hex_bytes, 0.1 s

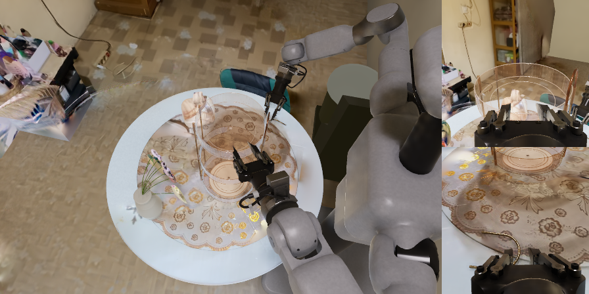R 198 1127 787, -31 70 -65, -90 0 43, 24. L 53 734 426, -30 37 88, 95 0 32, 40. Camera 1140, 0 86 50, 100 0 0

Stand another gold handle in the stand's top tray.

7F3808803800800800BA08008008008008008008AE
